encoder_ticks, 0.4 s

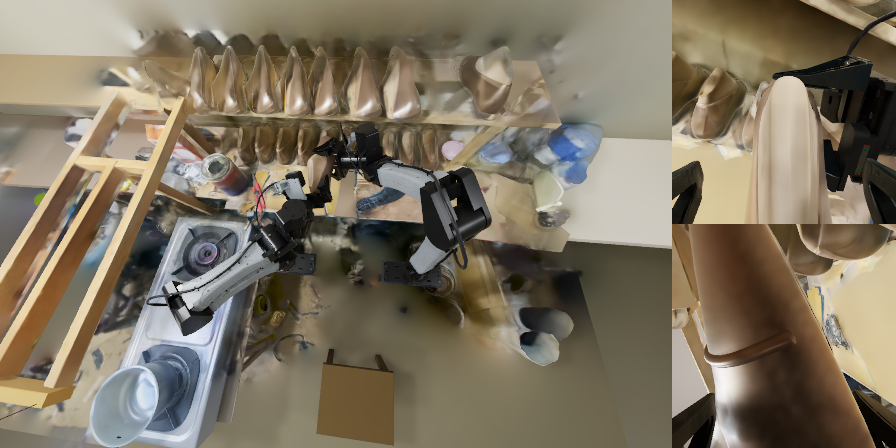R joints 32 103 61 16 -45 80, 338 125 172, 17 94 -31, -21 -27 -94, 80. L joints -43 27 14 1 -37 -29, 245 139 193, 98 -9 -17, -3 -93 37, 97. Camera -63 12 718, 30 7 -95, 10 -99 -4
2413,3216,2745,2226,1541,2962,80,1555,2356,2206,2060,1624,1713,97

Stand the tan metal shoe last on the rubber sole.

2413,3216,2745,2226,1539,2962,40,1599,2428,2205,2124,1681,1720,98
